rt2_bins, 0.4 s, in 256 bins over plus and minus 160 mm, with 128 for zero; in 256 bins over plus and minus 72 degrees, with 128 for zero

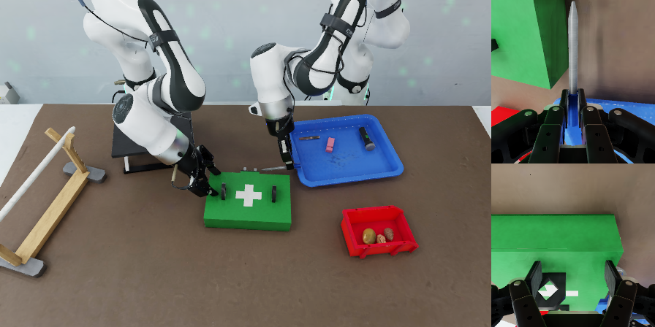R 520 -96 62, 4 53 -85, -100 7 0, 69. L 455 121 64, 39 26 -88, -92 10 -38, 13. Camera 1034 -25 847, -60 1 -80, 1 100 1

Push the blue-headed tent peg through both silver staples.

0 128 128 128 128 128 128 51 128 125 125 128 128 128 255
